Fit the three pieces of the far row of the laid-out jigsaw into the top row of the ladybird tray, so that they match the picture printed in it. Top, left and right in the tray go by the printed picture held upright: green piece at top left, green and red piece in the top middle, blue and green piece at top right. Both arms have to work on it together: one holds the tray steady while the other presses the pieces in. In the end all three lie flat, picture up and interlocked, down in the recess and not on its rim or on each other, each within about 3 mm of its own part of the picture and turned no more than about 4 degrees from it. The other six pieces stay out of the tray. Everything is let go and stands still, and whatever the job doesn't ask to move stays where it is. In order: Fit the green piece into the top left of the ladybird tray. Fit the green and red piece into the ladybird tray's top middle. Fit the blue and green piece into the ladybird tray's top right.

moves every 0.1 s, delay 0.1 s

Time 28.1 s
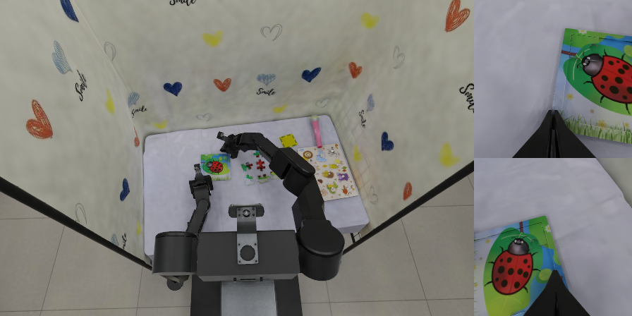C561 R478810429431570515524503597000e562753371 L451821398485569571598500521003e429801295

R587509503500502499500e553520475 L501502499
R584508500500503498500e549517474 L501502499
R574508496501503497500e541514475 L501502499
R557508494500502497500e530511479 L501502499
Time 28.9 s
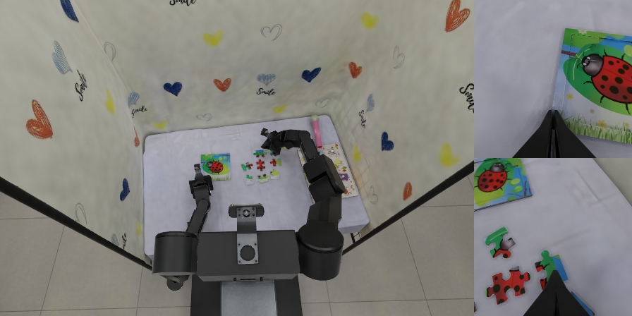C561 R525809433433572519527500596000e589760359 L451821398485569571598500521003e429801295

R500513493 L501502499
R500513493 L501502499
R500513493 L501502499
R500510494 L501502499
R499505497 L501502499
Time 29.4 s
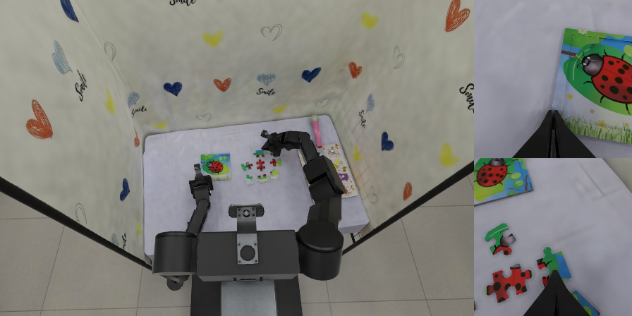C561 R525811431434573518527501596000e589760359 L451821398485569571598500521003e429801295

R499502499 L501502499
R499501499 L501502499
R499501499 L501502499
L500502499
R493513501500500500540 L500501500
R488523503501500500540 L500500501
R486525501498500500540 L500499501
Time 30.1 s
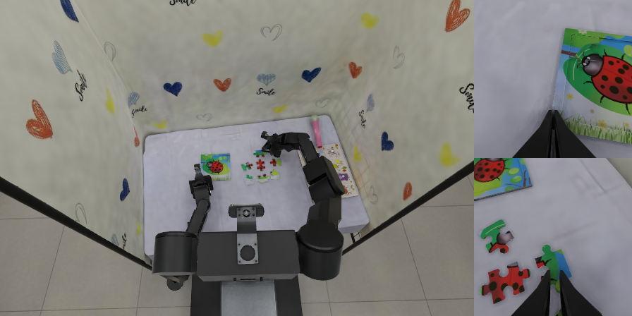C561 R525814432434573519527499596020e588761359 L451821398485569571598500521003e429801295

R488514498498499499528 L500497502
R495504500499500499515 L500494503
R498499502500500500506 L506493501
R498497502 L511492500
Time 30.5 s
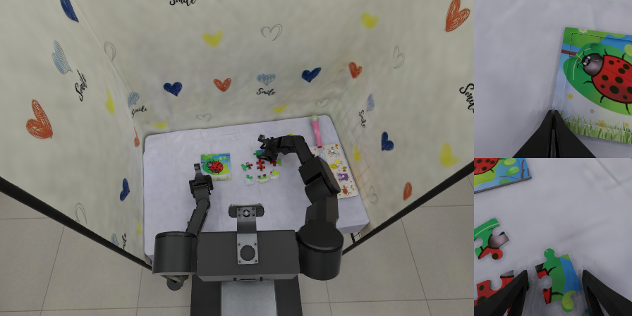C561 R522820431434573518527501596058e585762360 L451821398485570570598500521003e429801296

R498498502 L514492499
R498498502 L513492499
R498499501 L509493499
R497498501 L508493499
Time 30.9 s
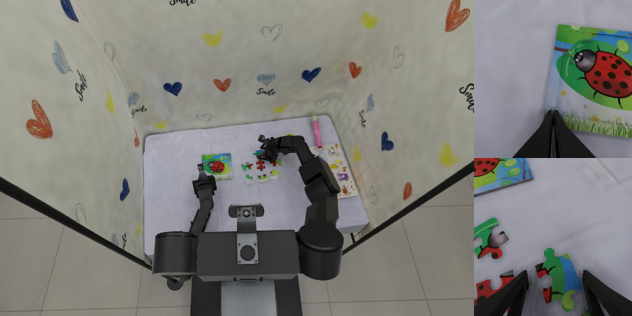C561 R522820431434573518527501596058e585762360 L455821397486571569598500520003e432802296

R497497502 L507494499
R497497502 L508494499
R498497502 L504495500
R500498501 L501496501
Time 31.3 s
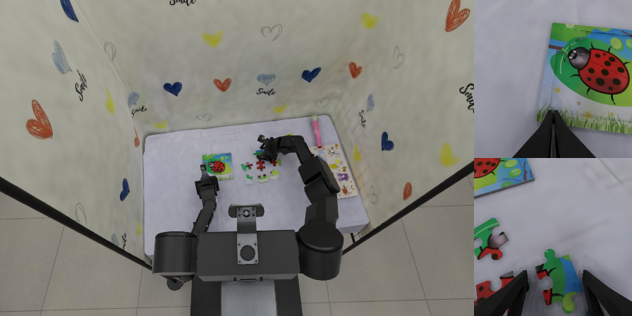C561 R522820431434573518527501596058e585761360 L458821397486571569598500520003e433802296

L499496501
L499496500
L499496500
L499496501
L499496501
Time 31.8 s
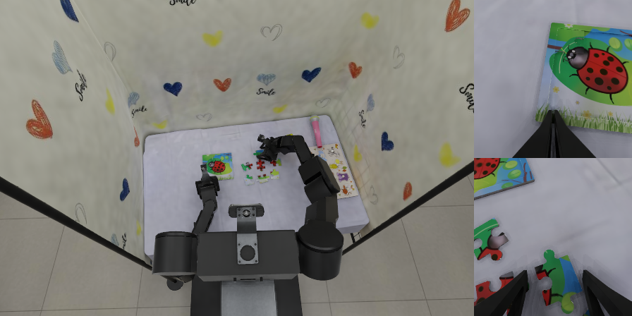C561 R522820431434573518527501596058e585761360 L458821397486570570598500520003e434802296

L499496501
L499496501
L498498501
L498498501
L498499500
L499498501
L499498501
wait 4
R499501501 L503500500
R499502501 L506501500
R498503501 L508502500
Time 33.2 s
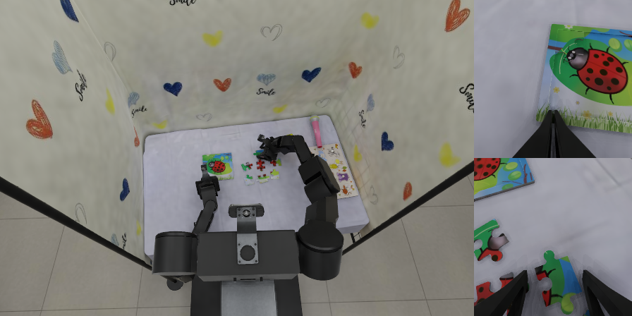C561 R522819431434573518527501596058e585761360 L458820397485570570598500520003e434802296

R497505500 L511503500
R497508499 L510504500
R497509499 L507507500
R499508499 L503507500
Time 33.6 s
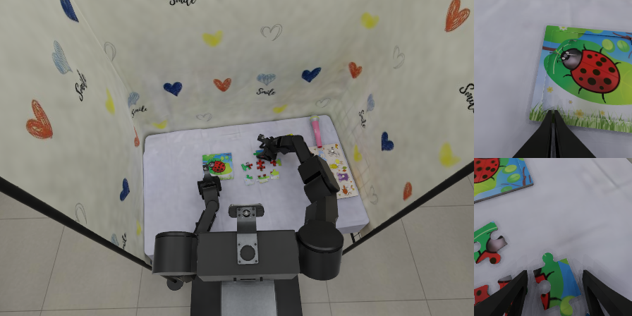C561 R521820432433572518527501596058e584761361 L460820397485569571598500520003e435802296

R499506499 L504506499
R499504500 L504504499
R499504499 L504504499
R498504499 L504504499
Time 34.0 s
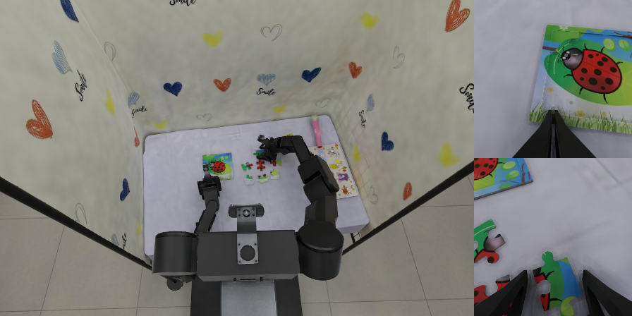C561 R521821432433572518527501596058e584761361 L460820397485569571598501520003e435802296

R498503499 L504504499
R498503499 L503504500
R500502500 L502503500
L501503499
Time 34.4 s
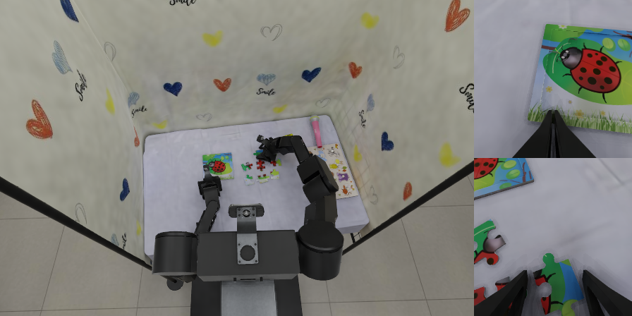C561 R521821432434573518527501596058e583761361 L461820397485569571598500520003e436802296

L501503499
L501502500
L501502499
L501502500
L501502500
R500501499500500500482 L500503500
R500501499500500499482 L500504500
R500501498500499500492 L500504499
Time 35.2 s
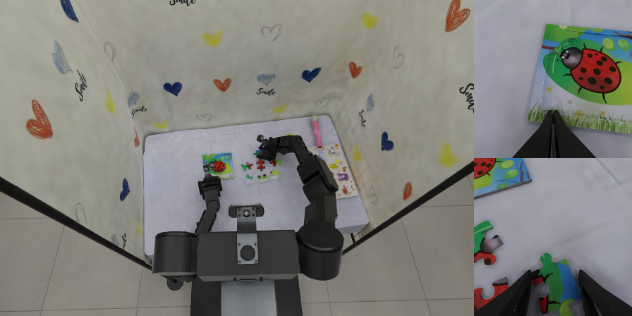C561 R521821432434573519527500596046e583761361 L461821397485569571598500521003e436803296

R500501498 L500504499
R501502498 L500504499
R501502499 L500504499
R500496499 L500504499
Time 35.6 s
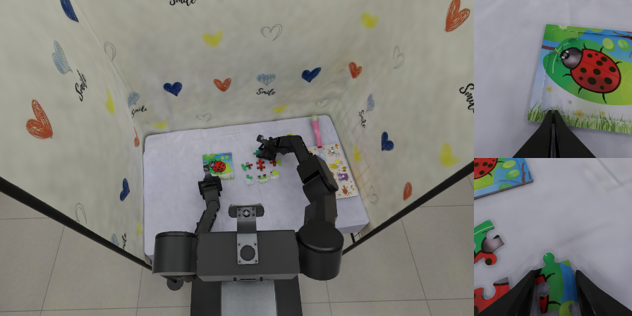C561 R521821432434573518527500596043e583761361 L461821397485569571598500521003e436803296

R501493499 L500504499
R500487500 L500504499
R499485501 L500504499
R499484502501501503500 L500504499
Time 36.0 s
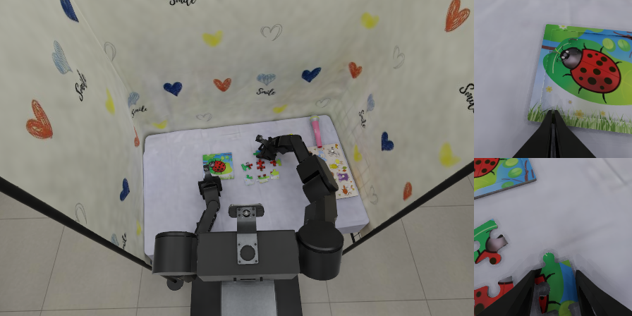C561 R520820431436575517525501597043e583761361 L461821397485569571598500521003e436803296

R502487502 L500504499
R503488501501501503500 L500504499
R504488501501501503500 L500504499
R505488501501502502500 L500504499
